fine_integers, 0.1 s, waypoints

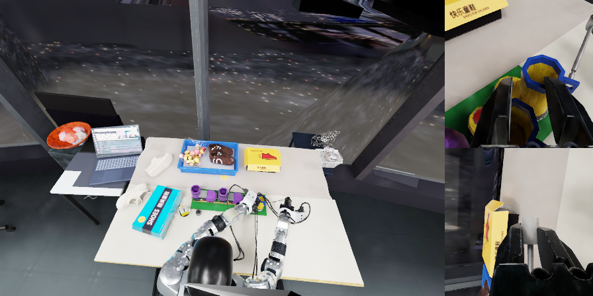R 442 -337 93, 89 -33 -33, -39 -13 -91, 14. L 420 -173 109, 70 -59 -39, -64 -77 2, 27. Camera -85 -15 1019, 67 5 -74, 11 -99 3
44152,-33733,9310,-14823,16260,-13914,1411,42025,-17316,10888,22044,-7747,14417,2724

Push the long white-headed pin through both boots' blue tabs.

44155,-33788,9218,-14815,16300,-13928,0,42150,-16318,9168,22700,-7932,14050,2800
